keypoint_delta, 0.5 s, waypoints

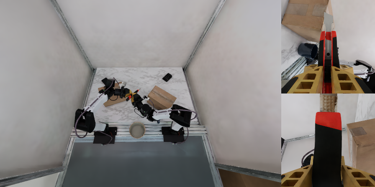R -59 755 406, -56 -7 83, -23 97 -7, 38. L -74 753 424, 96 26 4, 26 -96 7, 9. Camera 984, 1 87 49, 100 -1 0

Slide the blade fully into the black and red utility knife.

R501500501489536495506463501 L490497486497507495503489497
